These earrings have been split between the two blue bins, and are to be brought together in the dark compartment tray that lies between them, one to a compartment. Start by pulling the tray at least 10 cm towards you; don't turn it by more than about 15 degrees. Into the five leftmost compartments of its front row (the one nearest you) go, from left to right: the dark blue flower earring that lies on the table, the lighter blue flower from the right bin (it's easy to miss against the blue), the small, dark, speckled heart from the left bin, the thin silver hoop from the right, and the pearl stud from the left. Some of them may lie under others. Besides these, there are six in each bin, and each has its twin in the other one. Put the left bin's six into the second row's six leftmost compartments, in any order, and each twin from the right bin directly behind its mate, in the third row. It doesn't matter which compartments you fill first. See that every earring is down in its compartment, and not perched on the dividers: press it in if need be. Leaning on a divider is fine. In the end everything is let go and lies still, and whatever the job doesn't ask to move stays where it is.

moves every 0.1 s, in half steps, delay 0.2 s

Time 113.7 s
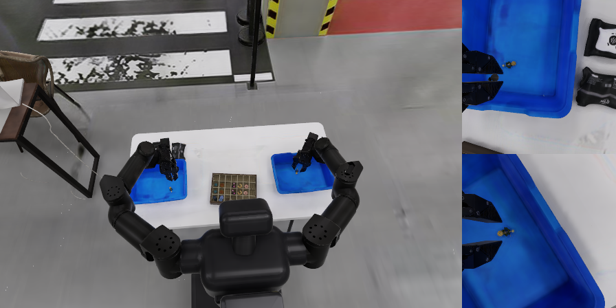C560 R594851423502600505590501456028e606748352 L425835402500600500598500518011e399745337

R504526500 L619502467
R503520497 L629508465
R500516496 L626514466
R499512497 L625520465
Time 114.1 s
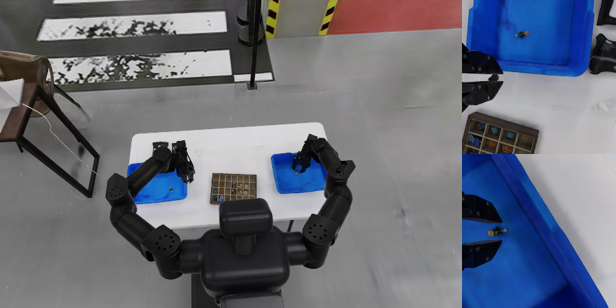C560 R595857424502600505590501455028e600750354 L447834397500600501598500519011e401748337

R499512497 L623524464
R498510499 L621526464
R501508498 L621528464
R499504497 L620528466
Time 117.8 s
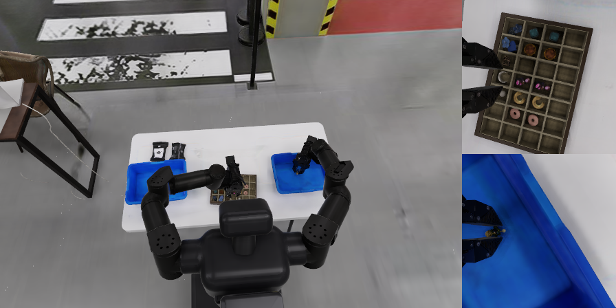C560 R595858423502600504590500455017e600751354 L500845383501600499599499517027e426757350

R476440500 L374472519
R468440499 L376470519
R464444497 L377470522
R469454495 L374476523
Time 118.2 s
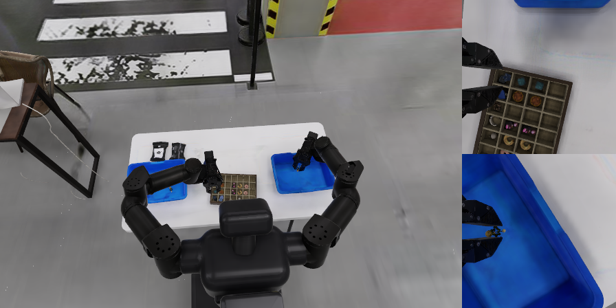C560 R592847422502600504589500455017e607746351 L473839387501600499599500516027e408748344

R475462498 L369482525
R485472500 L367488524502496501500
R488480501 L367494524
R495488502 L372514522
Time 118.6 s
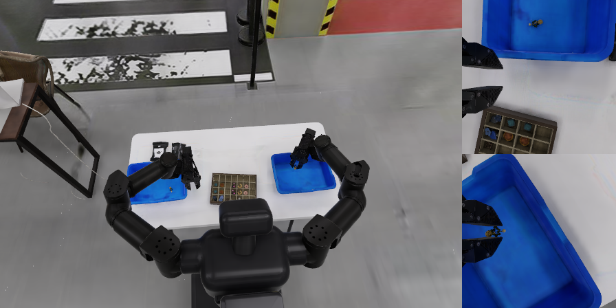C560 R587839421502600504590500455017e612744348 L447835390501600499599499516027e397742336

R497494503 L377530522e494512489
R499496502 L407550513e505524498
L439562510
Re498508499 L472552503
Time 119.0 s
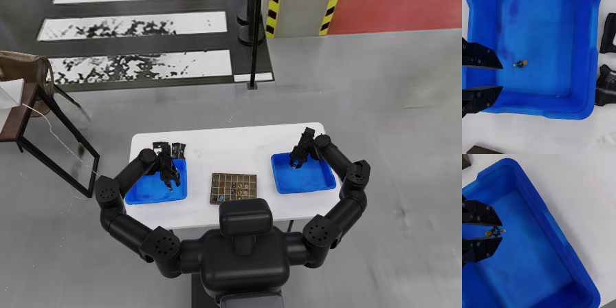C560 R586837421502600505590500456017e612743348 L422839395501600500599499516027e394741332

Re498508499 L489536500
L498518499
L498506499
hold
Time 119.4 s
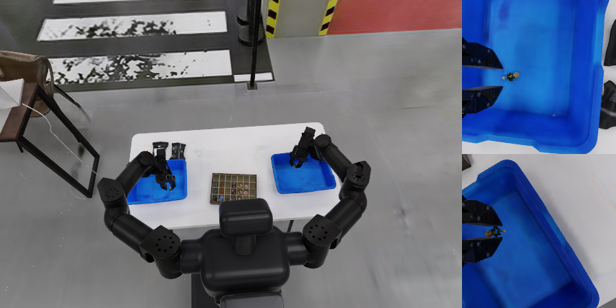C560 R586836421502600505590501455017e612744348 L417849395501600500599499517027e395745333

hold
hold
hold
hold
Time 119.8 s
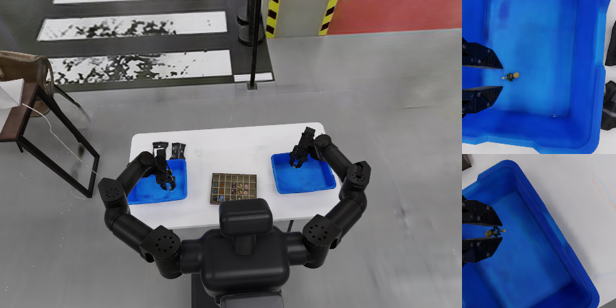C560 R586836421502600505590501456017e612744348 L417849395501600500599499517027e396745333

R484498497499496497490 L498508505
R467494494499494497490 L497516512
R431492487499486502490 L497528512
R410490482501482503490 L497536512
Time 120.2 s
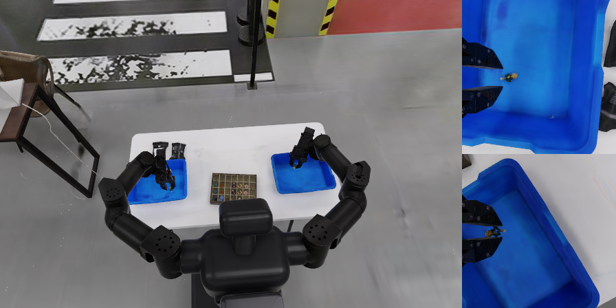C560 R585836421503600504590499457017e612744348 L416850396501600500598499517027e396745334

R385492478501472503490 L498532504
R374496473500464500490 L499526497
R371502471500460500490 L498520499
R371506471500458500490 L500514500
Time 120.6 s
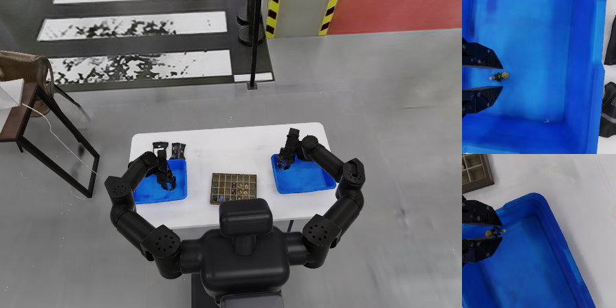C560 R566835417502600505596500471017e609745350 L416856398501600500599499517027e400748337

R374512473500458500490e433524532 L502510501
R374516473499458502490e425526530 L501510498
R377524472499460502490 L501510498
R378526475500460500490 L500508500
